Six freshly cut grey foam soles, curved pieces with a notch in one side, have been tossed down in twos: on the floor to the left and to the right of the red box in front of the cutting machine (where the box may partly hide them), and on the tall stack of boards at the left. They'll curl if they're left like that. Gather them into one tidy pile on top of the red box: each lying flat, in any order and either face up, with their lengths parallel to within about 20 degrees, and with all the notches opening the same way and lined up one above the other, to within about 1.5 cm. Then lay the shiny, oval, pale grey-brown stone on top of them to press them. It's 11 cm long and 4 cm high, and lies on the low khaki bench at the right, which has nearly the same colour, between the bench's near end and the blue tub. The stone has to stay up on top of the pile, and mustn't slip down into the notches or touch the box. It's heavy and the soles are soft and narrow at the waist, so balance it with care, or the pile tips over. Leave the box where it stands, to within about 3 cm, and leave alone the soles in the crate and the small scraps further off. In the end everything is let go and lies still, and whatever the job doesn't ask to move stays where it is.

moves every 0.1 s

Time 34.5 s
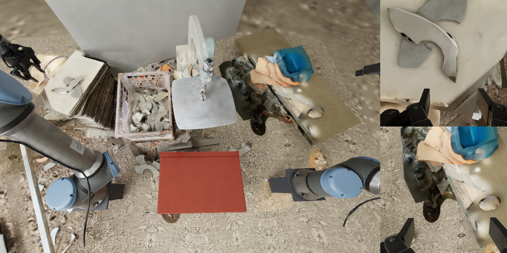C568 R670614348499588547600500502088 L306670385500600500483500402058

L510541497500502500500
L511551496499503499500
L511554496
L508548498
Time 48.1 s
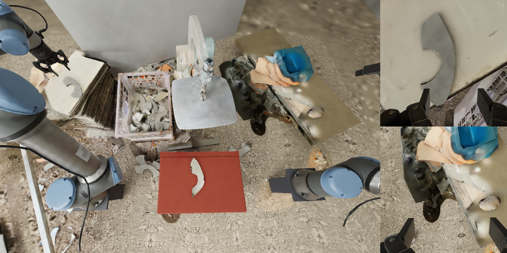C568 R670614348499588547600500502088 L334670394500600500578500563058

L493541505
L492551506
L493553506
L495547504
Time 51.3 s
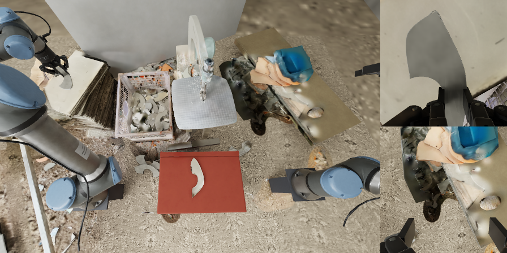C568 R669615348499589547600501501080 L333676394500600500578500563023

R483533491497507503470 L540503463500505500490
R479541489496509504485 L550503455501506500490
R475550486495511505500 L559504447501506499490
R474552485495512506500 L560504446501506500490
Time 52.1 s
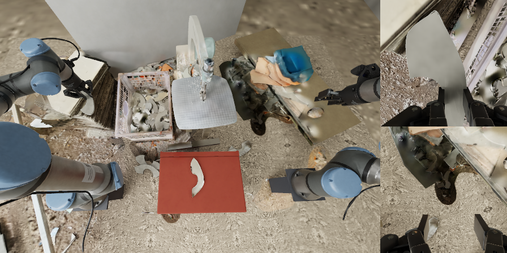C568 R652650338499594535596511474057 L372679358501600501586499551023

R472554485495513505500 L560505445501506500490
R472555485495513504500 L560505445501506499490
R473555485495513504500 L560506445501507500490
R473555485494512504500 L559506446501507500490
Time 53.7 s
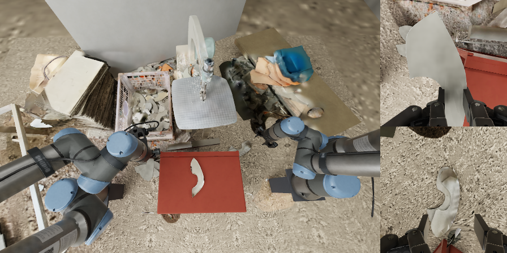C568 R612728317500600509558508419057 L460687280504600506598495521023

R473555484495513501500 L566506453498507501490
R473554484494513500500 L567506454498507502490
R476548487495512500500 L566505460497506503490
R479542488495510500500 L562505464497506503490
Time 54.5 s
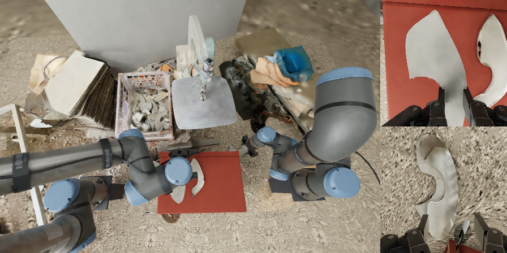C568 R599754309500600500539500408057 L496690259500600500600500509023

hold
hold
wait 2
R504511500501499499500 L511504501
R507521501501499498500 L523508502500499500490
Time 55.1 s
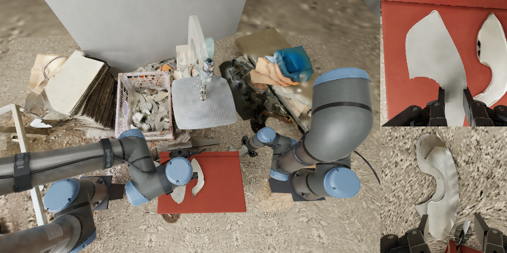C568 R600756309501600500539500408057 L498690259500600500600500509023

R512539501502498496500 L543513503500498500490
R514548502502497496500 L552517504500497500490
R513551501502497496500 L551523504
R509546501501498497500 L541528503500498500490
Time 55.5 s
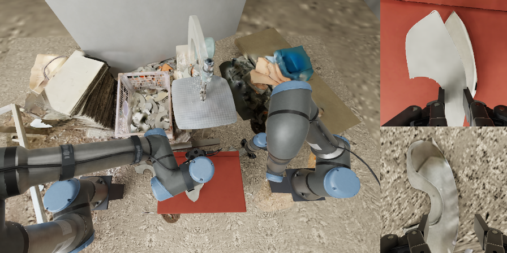C568 R604772310505600503542500409057 L514697260500600500599500512023

R504535501 L523528501
R502529500 L513527501
R500520500 L503521500
R500516500 L501518500
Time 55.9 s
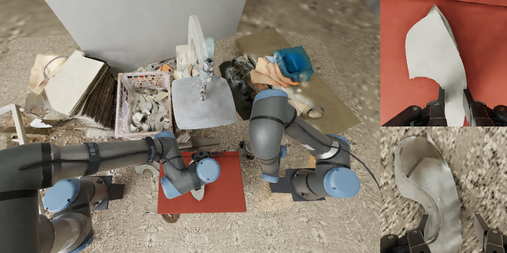C568 R605782310507600503542500409057 L519705261500600500599500512023

R499508501 L500509499
R499503500 L500505500
hold
hold
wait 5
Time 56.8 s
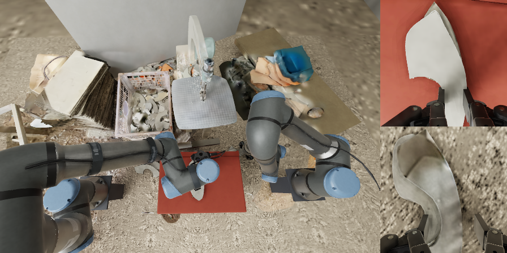C568 R605784310506600503542500409057 L519707261500600500599500512023

R499500501500500500460 L500500500500500500534
R499500501500500500460 L500500500500500500534
R499500501500500500460 L500500500500500500534
R500500500500499500460 L500500500500500500526
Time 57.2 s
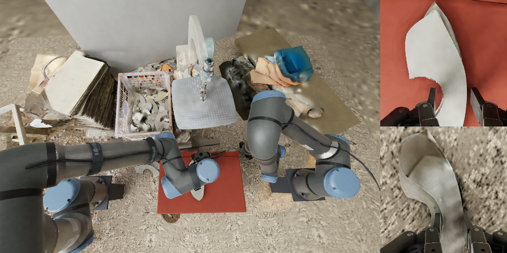C568 R605784310506600503542500409027 L519707261500600500599500512049

R500500500500499500473 L500495500500500500514
R500500500500500500474 L500489500
R500495500500500500474 L500476499
R500491500 L502466498
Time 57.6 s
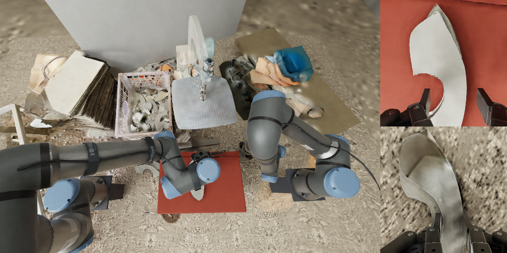C568 R605783310506600503542500409027 L518703260500600500599500512057

R500480500 L502453494
R501473500 L503445491
R501459500 L502450491
R501452500 L502460492
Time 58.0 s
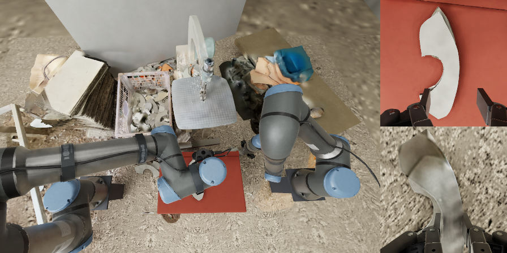C568 R605772310507600503542500409027 L519686258500600500599500512057

R500456500 L501480496
R500466500 L501489498
R500484500
R500492500
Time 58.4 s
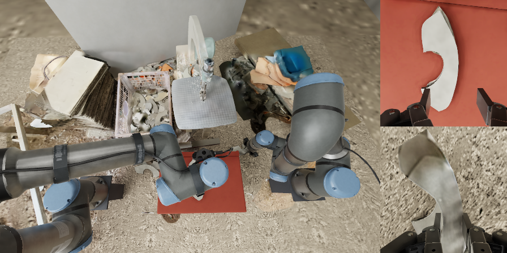C568 R605761310506600503543500409027 L519683257500600500599500512057

hold
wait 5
R507489497499496500490 L489503503500496500500
R514477494498491500490 L477506506501492500500
R521455487496483500490 L454511511502485501500
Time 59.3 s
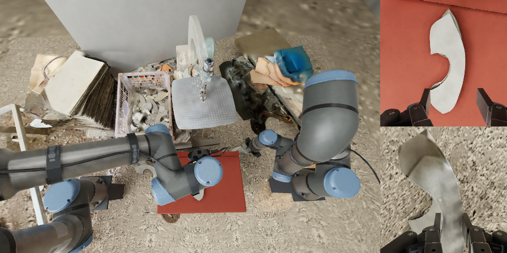C568 R608756308507600502549498413027 L514683258500600500598500519057

R523443483495479501490 L441514513502481501500
R516435478495476502490 L430518516502478501500
R509438477495477503490 L430519517502477500500
R497440475496477504490 L429520518502477501500
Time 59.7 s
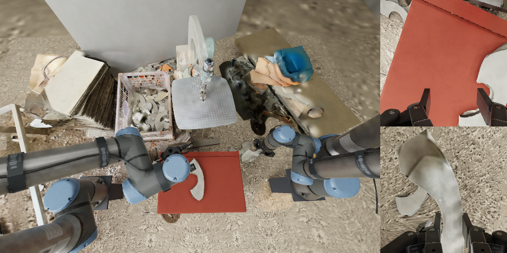C568 R613734301505600497571495430027 L490689263499600503590500544057

R491441474496477505490 L430521517502477501500
R478441469498476506490 L430524517502477501500
R469440467499476507490 L431526517503476501500
R456445464501477507490 L433531518503475501500
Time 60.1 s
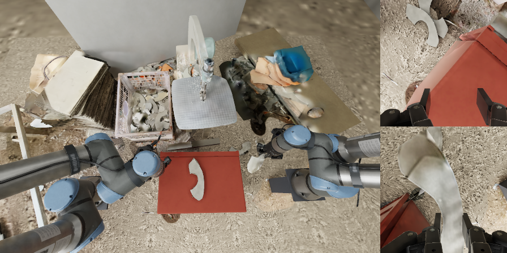C568 R606713290499600495589499454027 L465698269496600505573499568057

R449450465501478506490 L436536519502475502500
R439460465503480503490 L444546519502476502500
R435466468504482502490 L451553519501476503500
R431474469505484500490 L462561517501478504500
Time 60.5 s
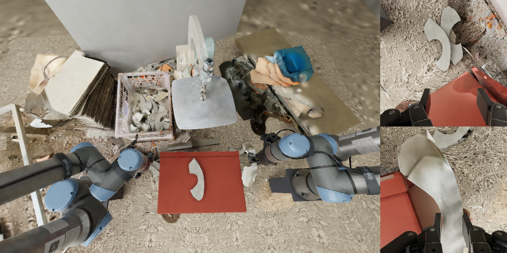C568 R585699277495600498597504477027 L446714276492600506549499587057

R430478470505485499490 L469565517501479505500
R428481470505486498490 L476567515501481505500
R428482470505486498490 L479566514501481505500
R432484473504487498490 L483560512500483505500
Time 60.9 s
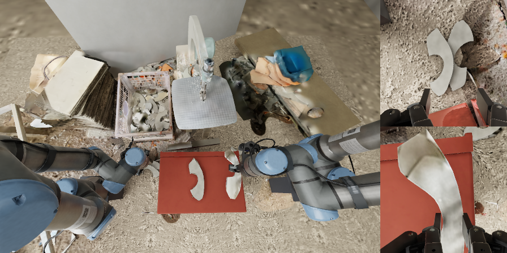C568 R559692267497600503600503495027 L437738282485599504527500596057

R436486475504488497490 L485556511501485506500
R452490481503492497490 L489543509501489504500
R463493485503494498490 L491534507501491503500
R482497493501497499490 L495517503500495501500
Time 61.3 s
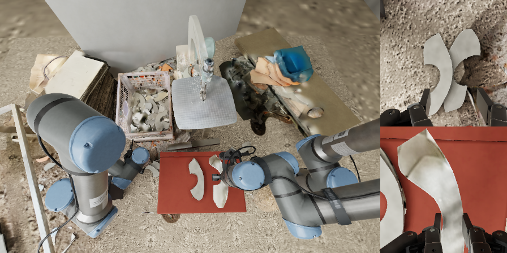C568 R543688260500600507600500506027 L433752285480598503513500599057

R491499497 L498508501
hold
hold
hold
R488504499 L498511499
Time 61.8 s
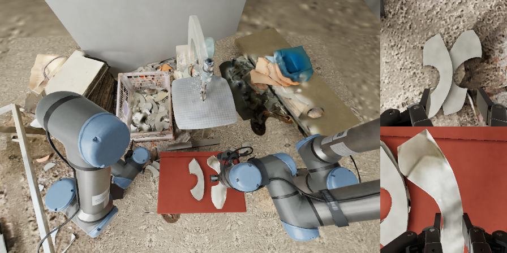C568 R541688260500600507600500506027 L433754286480598503512500599057

R477507499 L496522498499500500500
R457513499 L493540496498499501500
R448516499500501500490 L492550495497499501500
R449523498 L492553495497499501500
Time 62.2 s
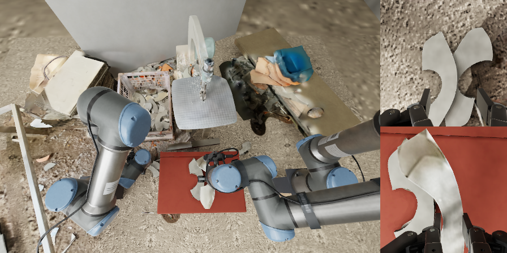C568 R527692259500600507600500506027 L431767284479598500511502599057

R460527499 L494547496
R477529500 L497536498
R487527500 L498529499
R497521500 L499520500
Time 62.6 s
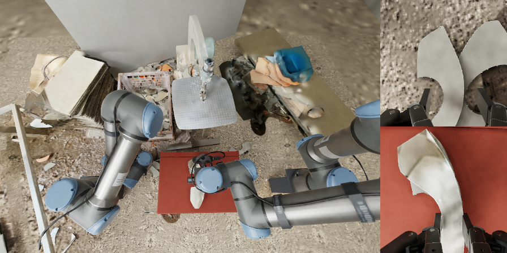C568 R518702258500600507600500505027 L430780284479598499511503599057

R500517500 L499516499
R501509501 L500508499
R501505501 L500504499
hold
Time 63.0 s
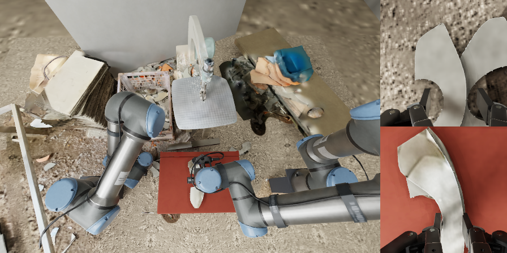C568 R518705259500600507600500505027 L430783284479598499511503599057

hold
hold
R500501500501501500528 L500500500500500500460
R500500500501501500528 L500500500500499500460
R500500500500500500528 L500500500500499500460
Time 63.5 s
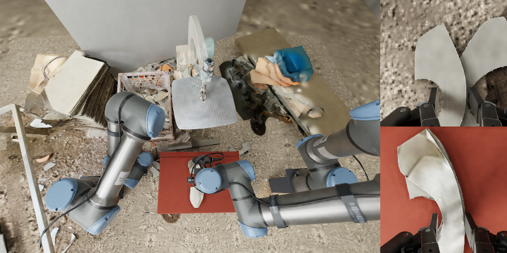C568 R518705259500600507600500505040 L430783284479598499511503599034

R501500500500500500521 L500500500500500500460
R500495500500500500509 L500500500500500500474
R500489499 L500500500500500500475
R499476498 L500495500500500500475
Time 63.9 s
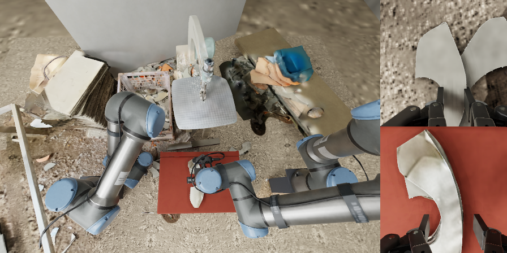C568 R519703259500600507600499505055 L430783284479598499510503599025

R499467497 L500491500500500500475
R499453494 L500479500
R499445490 L500473499
R499449489 L500459499
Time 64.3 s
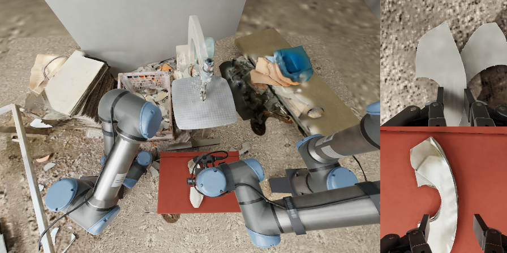C568 R519688256500600507600499505055 L430776284479598499510503599025

R499461491 L499453499
R500480496 L499456500
R499490498 L499466500
R499498499 L500483500
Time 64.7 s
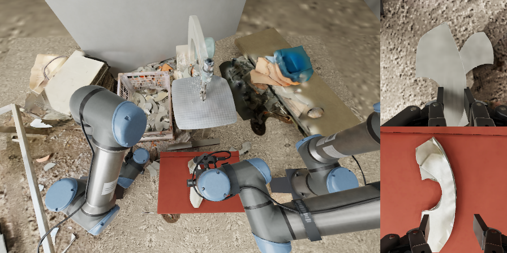C568 R519681255500600507600499505055 L430762284479598499510503599025

L500492499
hold
hold
hold
R512503505500504501510 L501490497499504499490
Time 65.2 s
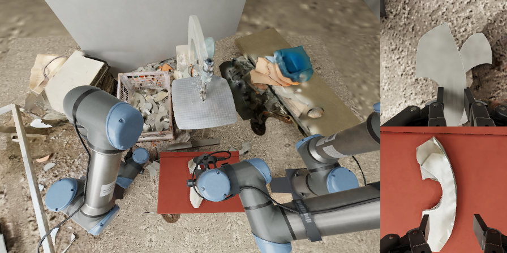C568 R519680255500600507600500504055 L430760284479598499511503599025

R524506511500508502510 L503479495498509499490
R545513521500516503510 L506460492497516498490
R556517527500520503500 L509450490497519498490
R567521531499524503500 L510442488497522498490
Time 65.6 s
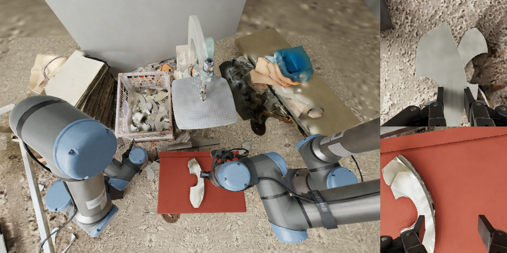C568 R535685262498600507599503485065 L432747281481598499529506595025

R568522532499524504500 L511443488497522498490
R568523532499524504500 L513443488497523498490
R568524532500524504500 L515443489497523498490
R566525533499525503500 L520441488498525499490
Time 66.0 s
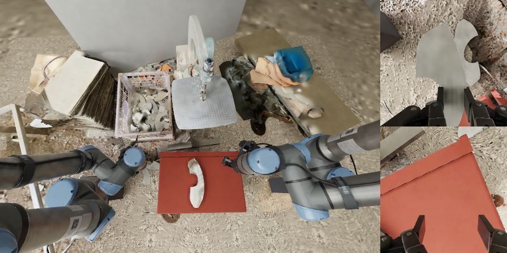C568 R559693273496600507590507456065 L437726276483598501555509583025

R566527533499525503500 L524439487498526499490
R563532534498526503500 L534441485499526500490
R562536534498526503500 L539444485499525501490
R553545536498527502500 L549453485500523502490
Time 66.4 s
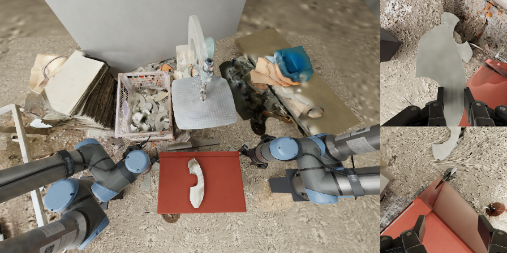C568 R581705286494600507571509430065 L449706271483598504578511561025

R546551536497526501500 L553458486501521503490
R533561535497526499500 L560466486502519503490
R526565534496525499500 L561470486503517504490
R518570533496524498500 L563475487503516504490
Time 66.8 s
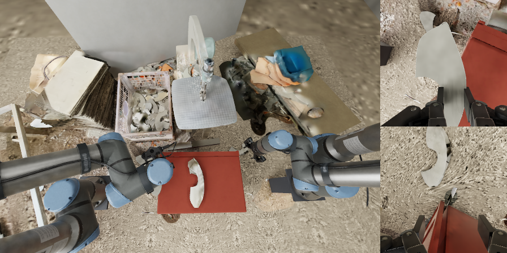C568 R592726298496600504545506411065 L470693266481598511590513541025

R515571533496523498500 L564477487503515504490
R511568530497521497500 L558481488502514504490
R508563528497519497500 L553483489502512504490
R506547520498515498500 L538488492502509503490
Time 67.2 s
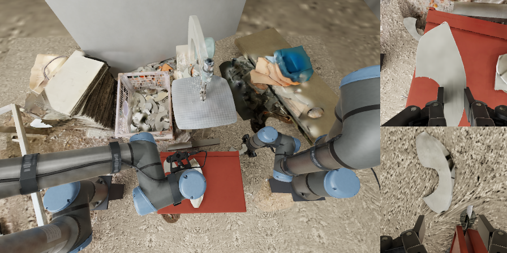C568 R596749309499600501521501402065 L491686262478596517595517526025

R504535515498511499500 L530491494502506502490
R502517507499506499500 L514496497501503501490
R501508504 L507498499
hold
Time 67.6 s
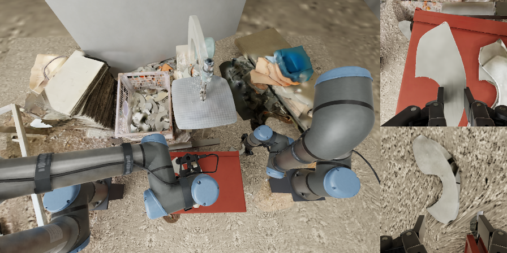C568 R596756312500600500513500401065 L496685261478596519596518523025

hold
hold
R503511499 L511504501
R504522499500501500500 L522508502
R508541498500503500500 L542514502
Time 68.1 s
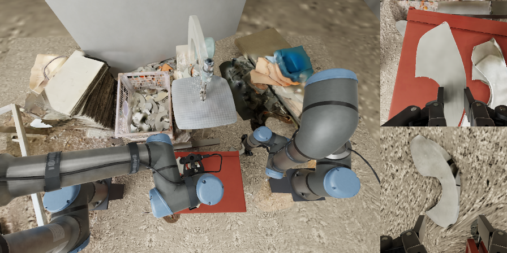C568 R597760312500600500513500401065 L501686262478596519596518523025

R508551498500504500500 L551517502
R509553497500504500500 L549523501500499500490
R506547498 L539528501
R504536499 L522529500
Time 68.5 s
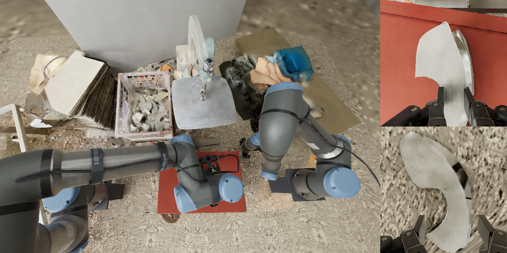C568 R599778311500600500509500400065 L517695262478596519596518524025

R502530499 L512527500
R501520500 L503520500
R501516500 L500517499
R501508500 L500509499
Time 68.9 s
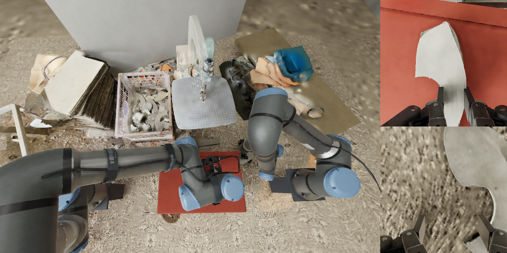C568 R599785311500600500509500400065 L519701263478596519596518524025

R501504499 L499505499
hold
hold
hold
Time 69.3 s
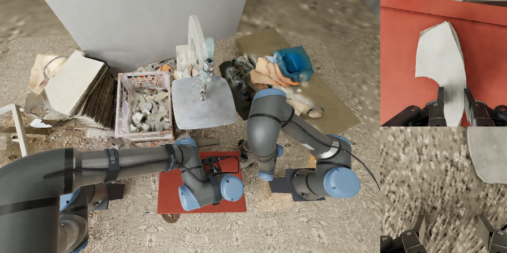C568 R599785311500600500509500400065 L518702262478596519596518524025

hold
R501496500
R501491500
R502481498500500499500
R502474495501499498500
R507478485501498495500
